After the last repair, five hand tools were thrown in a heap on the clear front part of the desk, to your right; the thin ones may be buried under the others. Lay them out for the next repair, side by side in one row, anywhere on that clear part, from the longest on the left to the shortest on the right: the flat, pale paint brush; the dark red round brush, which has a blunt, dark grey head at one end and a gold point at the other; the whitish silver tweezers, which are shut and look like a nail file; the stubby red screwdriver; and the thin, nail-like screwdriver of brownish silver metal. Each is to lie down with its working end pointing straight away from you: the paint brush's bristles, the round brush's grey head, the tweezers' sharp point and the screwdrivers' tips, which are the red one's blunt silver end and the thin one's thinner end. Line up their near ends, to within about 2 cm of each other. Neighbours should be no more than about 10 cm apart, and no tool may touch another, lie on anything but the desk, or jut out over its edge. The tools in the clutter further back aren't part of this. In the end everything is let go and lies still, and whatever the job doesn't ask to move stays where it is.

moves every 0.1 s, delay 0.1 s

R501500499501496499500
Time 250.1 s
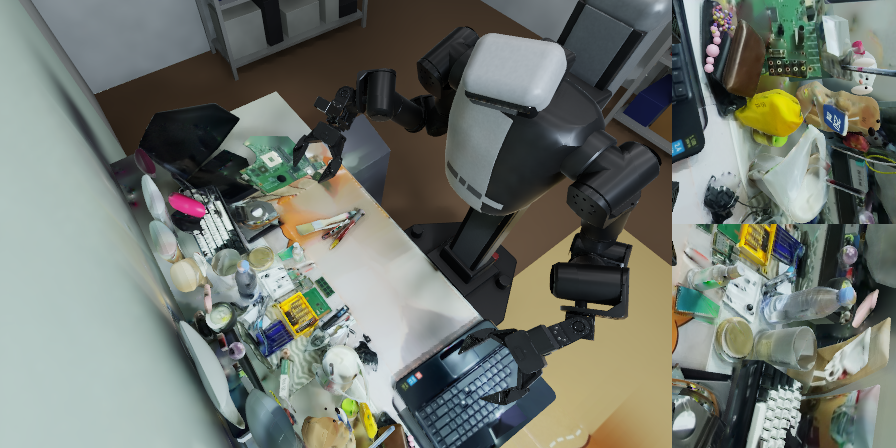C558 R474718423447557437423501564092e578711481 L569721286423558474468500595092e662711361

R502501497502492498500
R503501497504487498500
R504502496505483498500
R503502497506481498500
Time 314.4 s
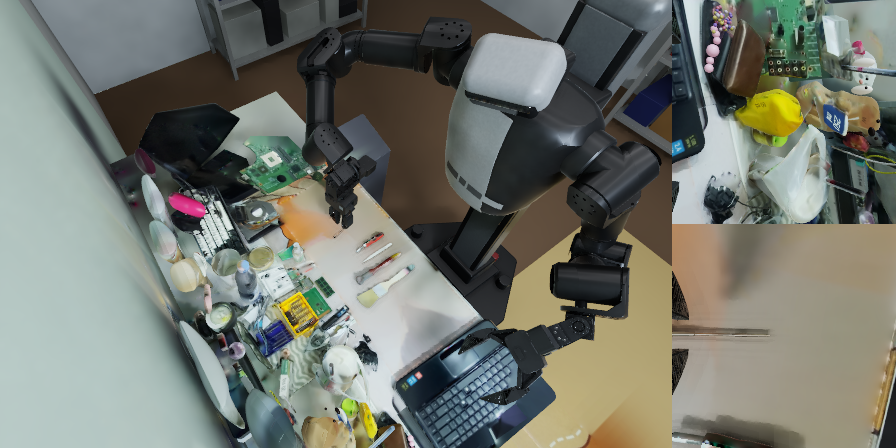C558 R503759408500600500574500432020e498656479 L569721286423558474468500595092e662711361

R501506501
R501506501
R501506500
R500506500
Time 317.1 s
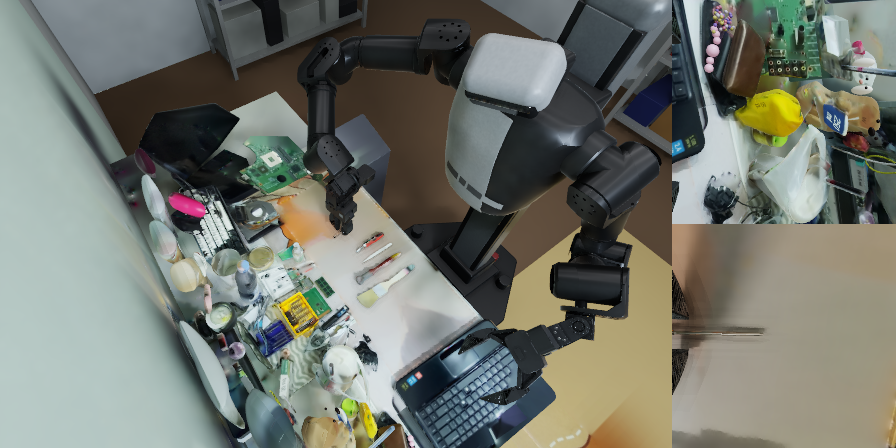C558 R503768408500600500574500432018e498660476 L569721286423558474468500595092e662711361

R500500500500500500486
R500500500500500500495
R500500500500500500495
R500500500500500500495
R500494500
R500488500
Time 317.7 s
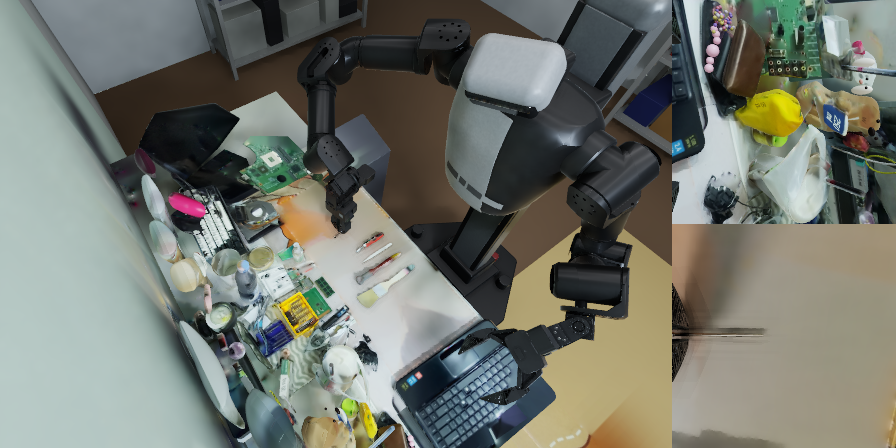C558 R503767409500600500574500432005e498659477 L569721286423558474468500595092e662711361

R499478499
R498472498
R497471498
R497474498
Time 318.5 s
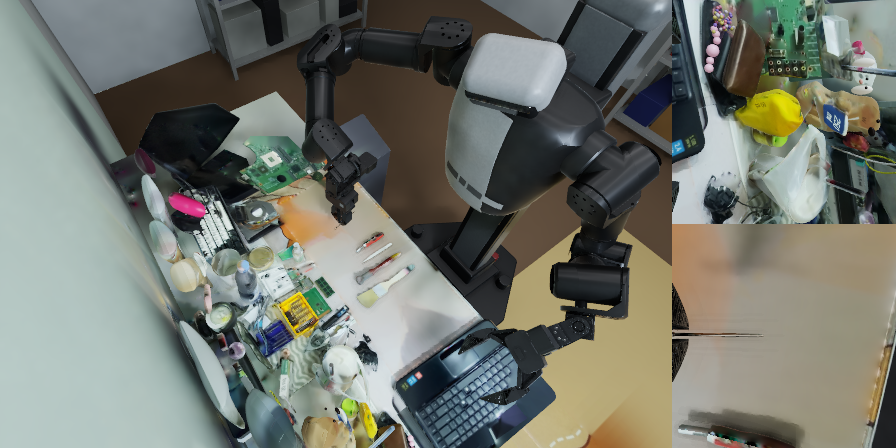C558 R503754408500600500574500432005e498654479 L569721286423558474468500595092e662711361

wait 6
R501500500500494500495
R503500500500488501495
R504500499500484501495
R506500499500481500495
R505500499500481500495
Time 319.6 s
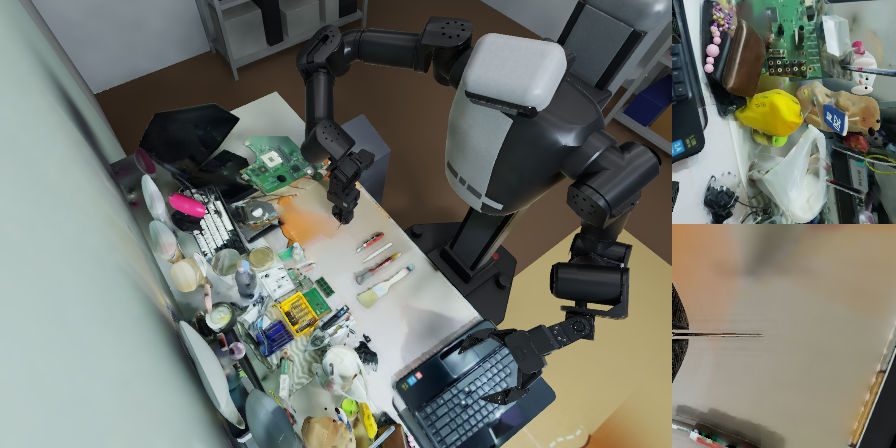C558 R505754409500600500585500447005e497654478 L569721286423558474468500595092e662711361

R504500499500481500495
R504500498500481500495
R504500498500480500495
R505500498499480500495
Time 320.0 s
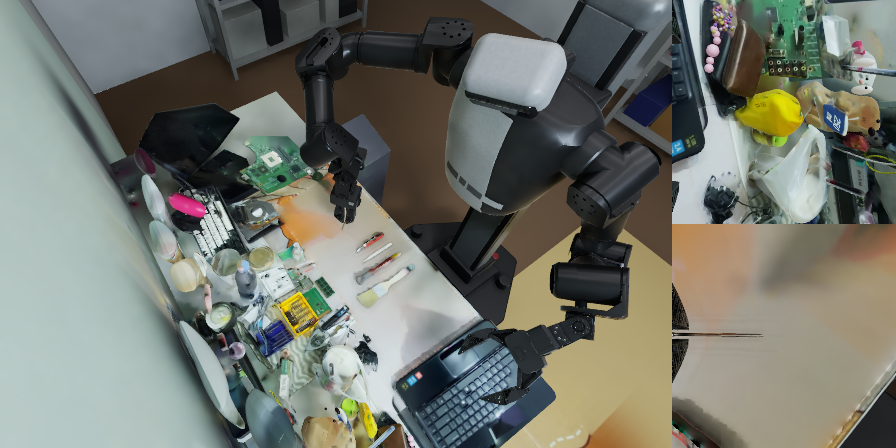C558 R506754409500600500596500473005e496653474 L569721286423558474468500595092e662711361

R506499498499480500495
R506499498500480500495
R507500498500481500495
R507500498500481499495
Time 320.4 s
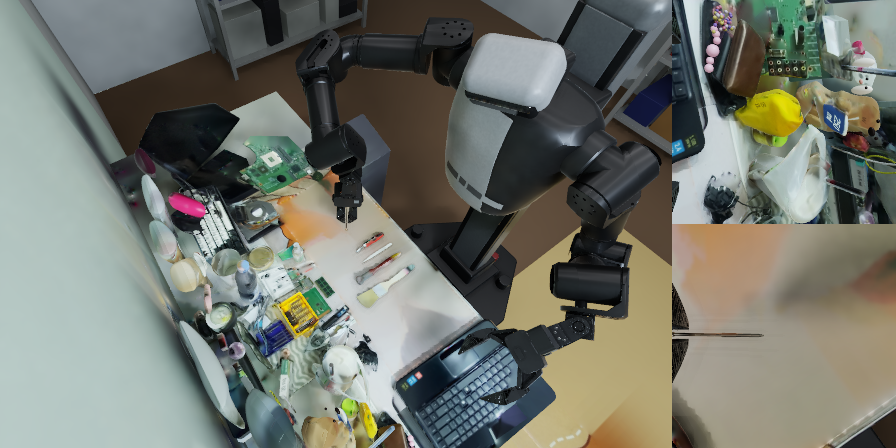C558 R508754409499600500600501501005e496653471 L569721286423558474468500595092e662711361

R508501499500480499495
R507500498500480500495
R508500500500480500495e496483494
R507500500500479500495e496477494
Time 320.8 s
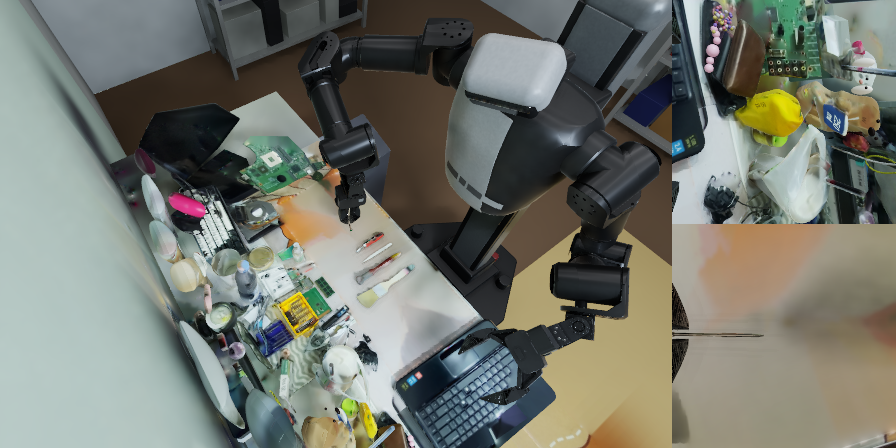C558 R510754408500600499595500532005e495652469 L569721286423558474468500595092e662711361

R504500503501479500495
R506500502501480500495
R507500503501480500495
R507501503500480500495
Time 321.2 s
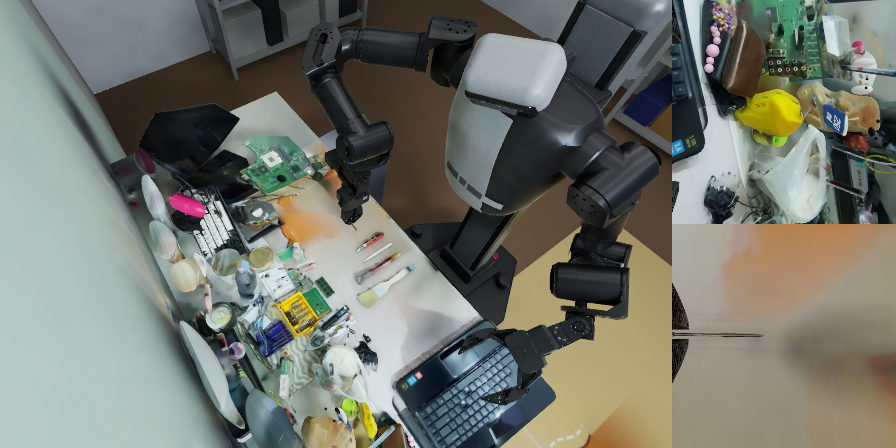C558 R512754408500600500584500554005e494645467 L569721286423558474468500595092e662711361

R506501504501480500495
R506501504501480500495e499478492
R505501503501480500495
R503501505501480501495
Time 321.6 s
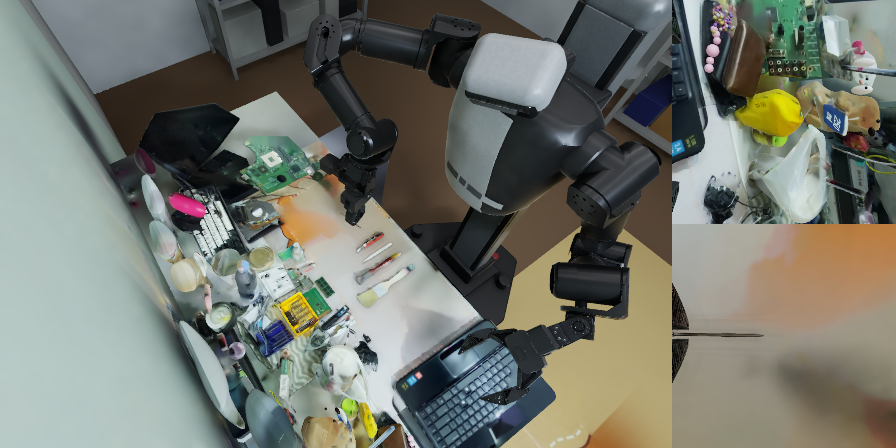C558 R514754408500600499565501576005e494637465 L569721286423558474468500595092e662711361

R504501505501480501495
R505501505501480500495
R504501504501480500495
R503502505502480501495
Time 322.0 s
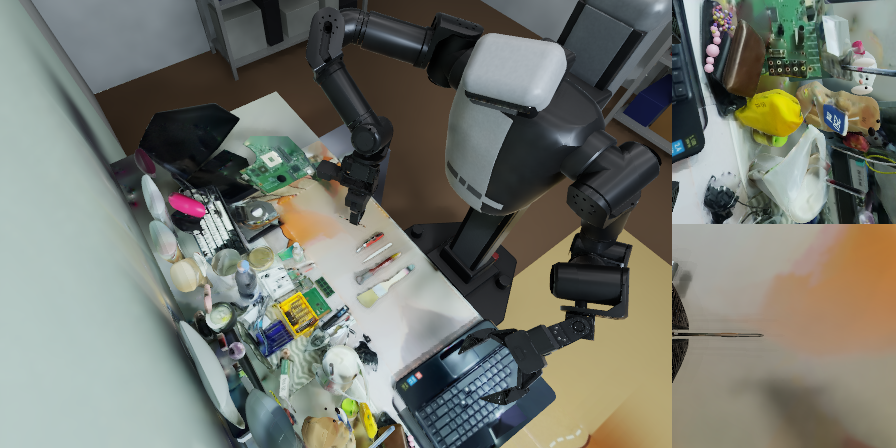C558 R516754408500600498540501591005e494630463 L569721286423558474468500595092e662711361

R504502505502481501495
R505501504501481500495
R504501504501480500495
R502502504501480500495e507473471
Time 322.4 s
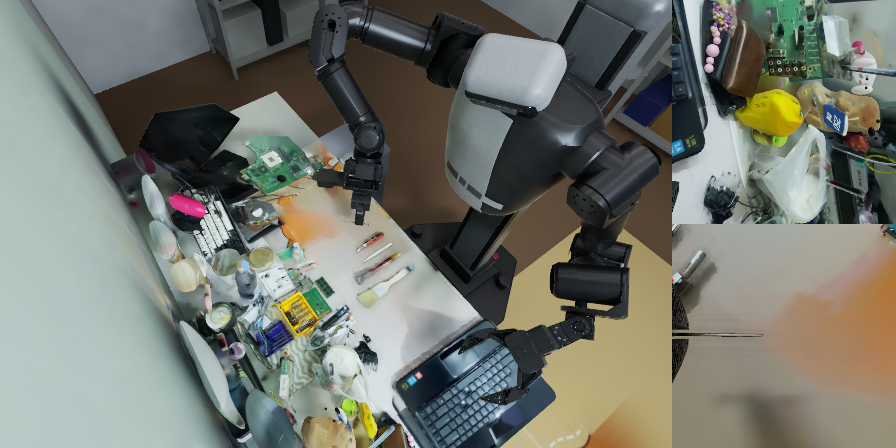C558 R518754408500600499513501599005e495624458 L569721286423558474468500595092e662711361

R502502504501481501495e509471464
R498501504501481502495
R501501504501480501495
R501502504501480501495e513480467
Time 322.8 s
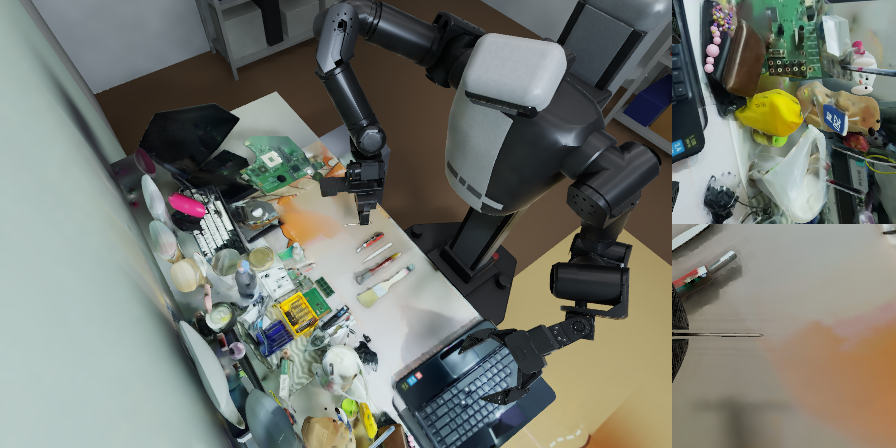C558 R520755409500600499481501598005e499614446 L569721286423558474468500595092e662711361

R502502503501480501495e517479459
R500501504502480501495
R501502504501481501495
R501502503501482501495e520488463
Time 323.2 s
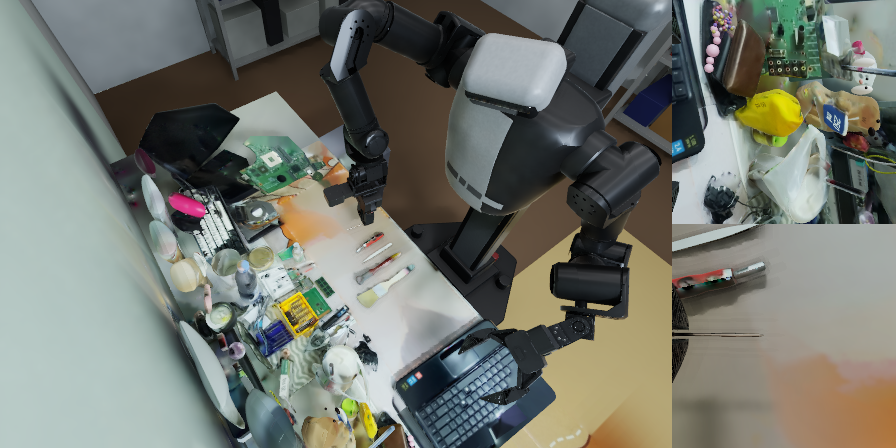C558 R522755409500600499457501590005e503609435 L569721286423558474468500595092e662711361

R502502504501482501495e531486450
R502504503501489501495
R504506505502496501495
R505512504
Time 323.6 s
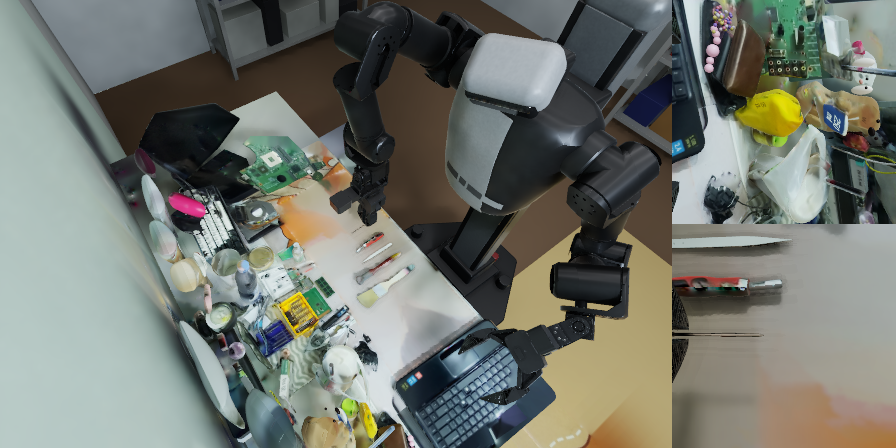C558 R523756409500600499441501581005e511606422 L569721286423558474468500595092e662711361

R505515503
R503515502
R502513501
R501510501
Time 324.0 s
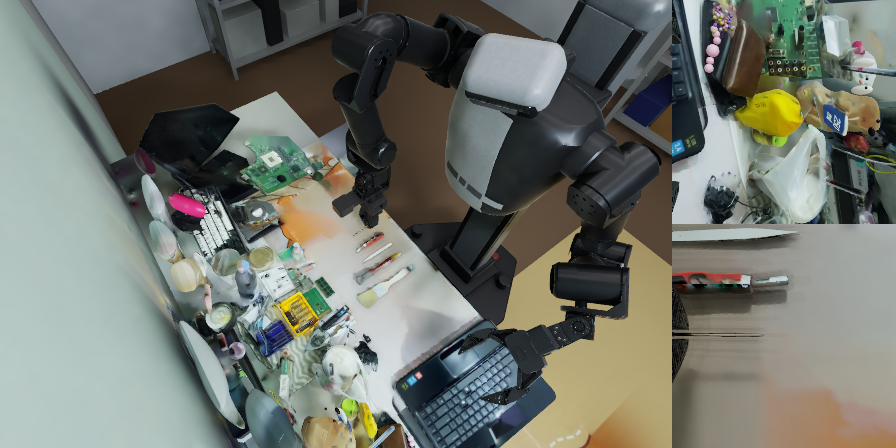C558 R525762409500600500441500581005e510611419 L569721286423558474468500595092e662711361

R501508501
R500507502
R500506502
R500506502
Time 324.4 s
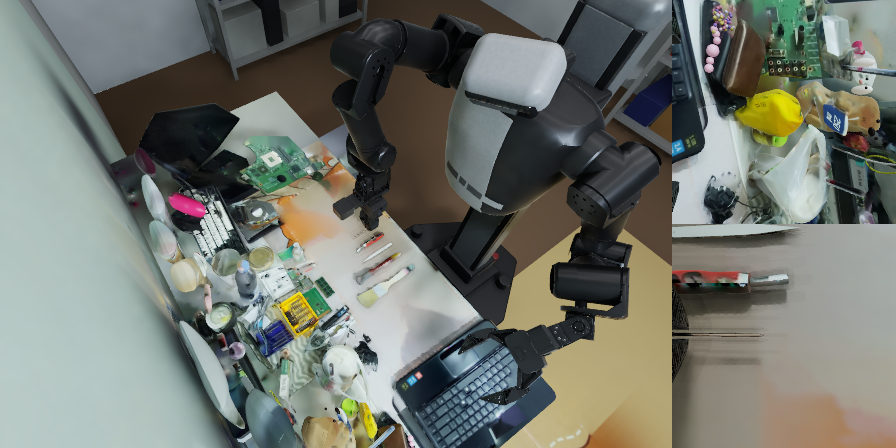C558 R525764410500600500441500581005e509614418 L569721286423558474468500595092e662711361

R500507501
R500506501
R499504502500499500514
R499502502500499500510
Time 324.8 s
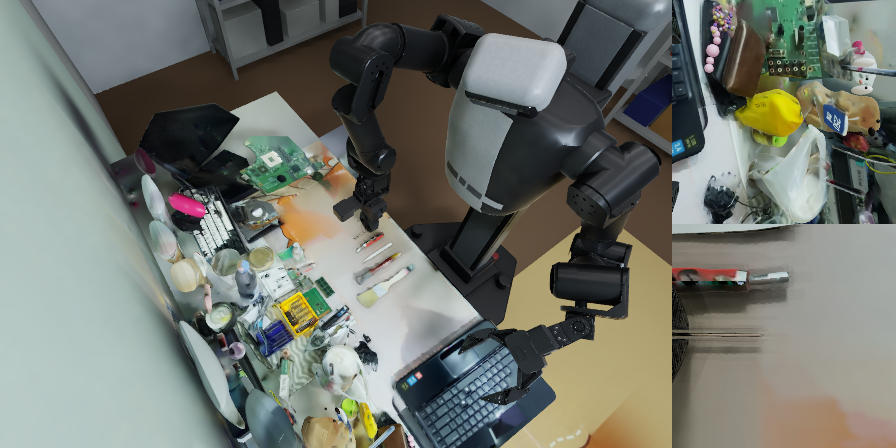C558 R525766409500600499440501580006e509616418 L569721286423558474468500595092e662711361

R499501502501500501508
hold
hold
hold
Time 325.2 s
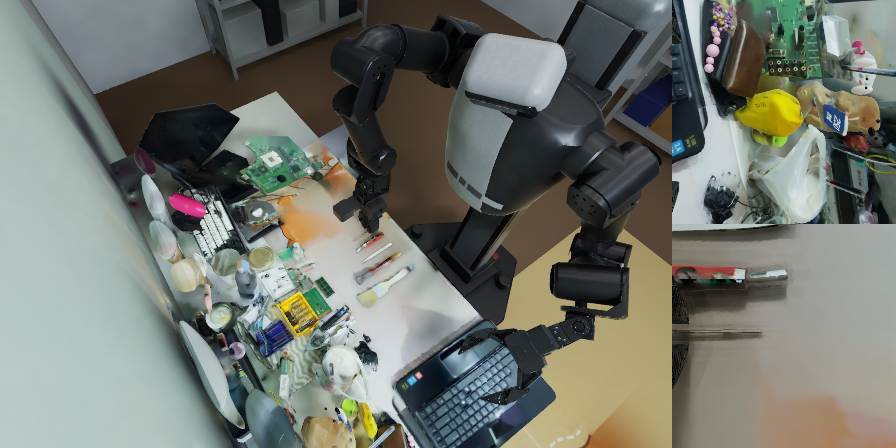C558 R525766410499600500441500580014e510615417 L569721286423558474468500595092e662711361

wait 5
R499490500
R499480500
R499466496499500500507
R500458493499500500507
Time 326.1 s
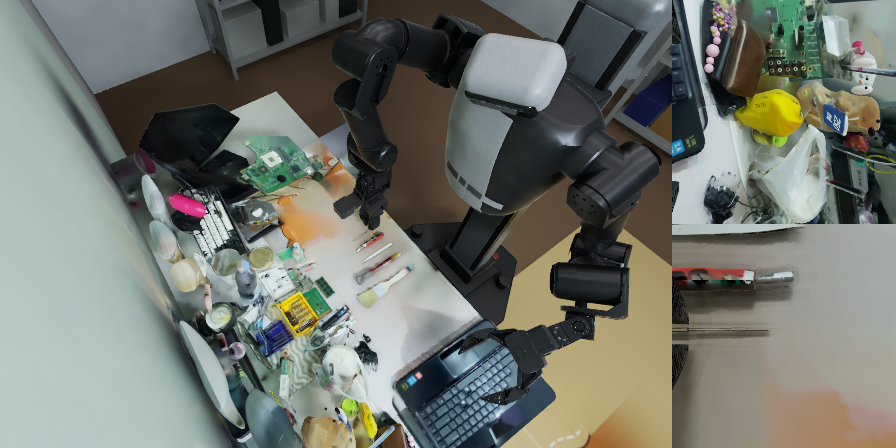C558 R526760411500600501440499580015e511609420 L569721286423558474468500595092e662711361

R501455481499500500524e507461528
R504455470499500501521e506467529
R507459459497500501533
R509463455497499500523
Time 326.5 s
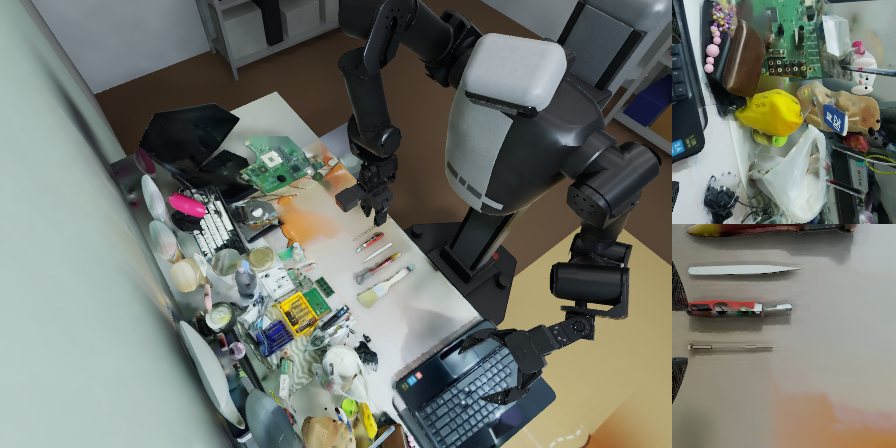C558 R527745404500600502441499581037e514597427 L569721286423558474468500595092e662711361

R508468458498499500533
R507471460498500501524e499496510
R506478471499500501534e492502512
R507484477499500499524
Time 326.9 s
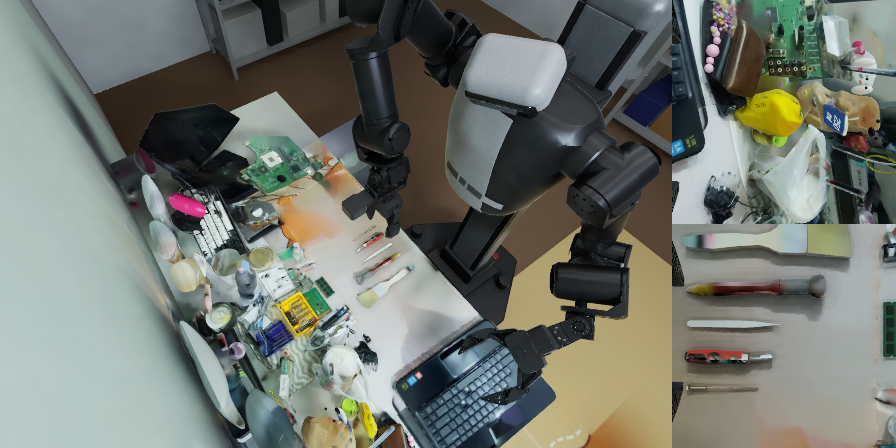C558 R531733390499600501440499580072e517592430 L569721286423558474468500595092e662711361

R504492488499499499516
R500497494499500500507
hold
hold
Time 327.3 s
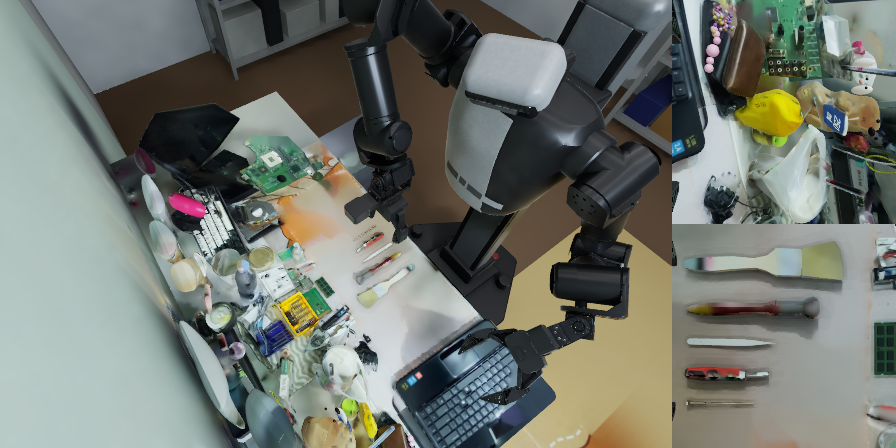C558 R532730386500600500440500580092e516593431 L569721286423558474468500595092e662711361

hold
hold
hold
hold
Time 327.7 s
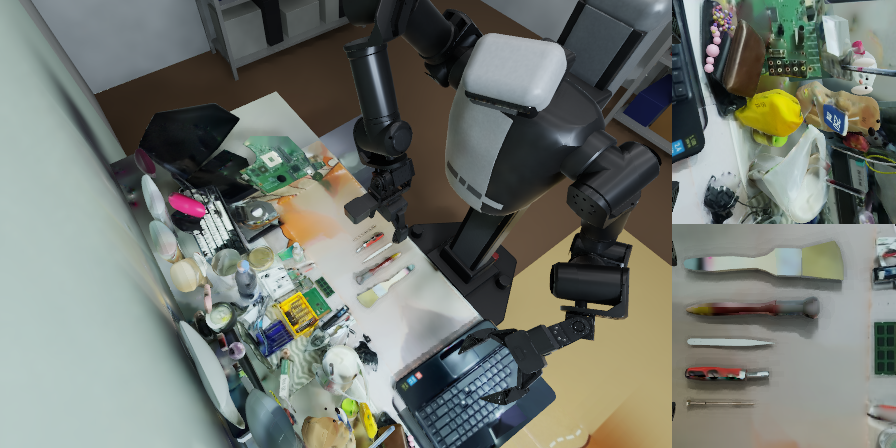C558 R532730386500600500440500580092e516593431 L569721286423558474468500595092e662711361

hold
hold
hold
hold
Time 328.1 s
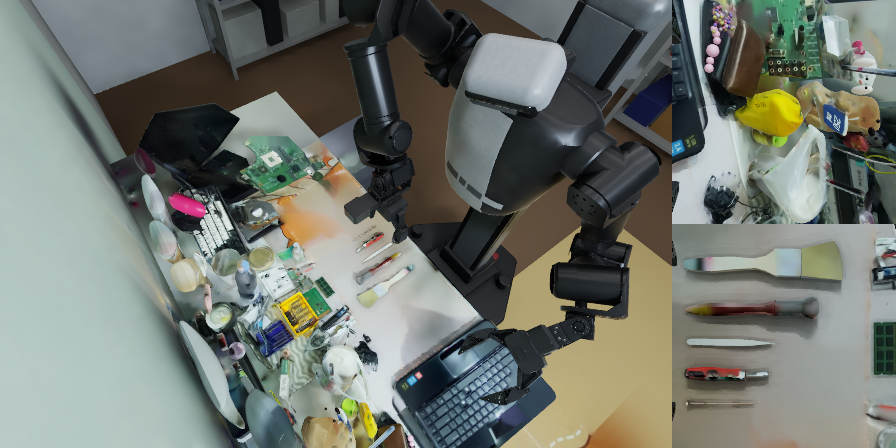C558 R532730386500600500440500580092e516593431 L569721286423558474468500595092e662711361

hold
hold
hold
hold
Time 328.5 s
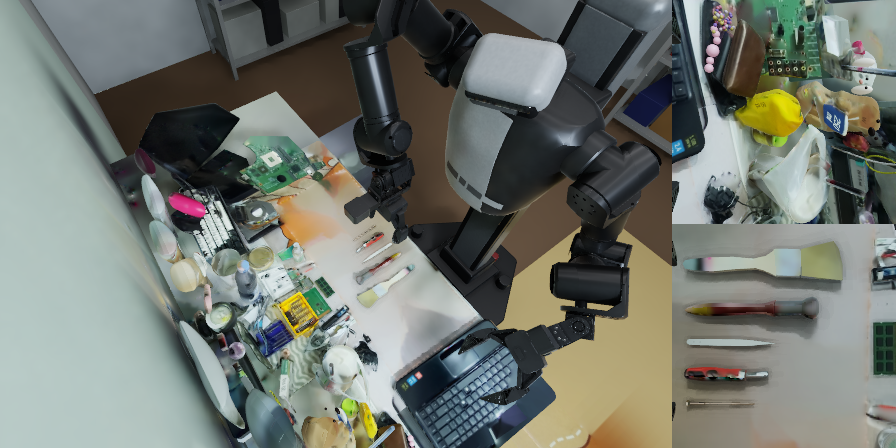C558 R532730385500600500440500580092e516593431 L569721286423558474468500595092e662711361

done
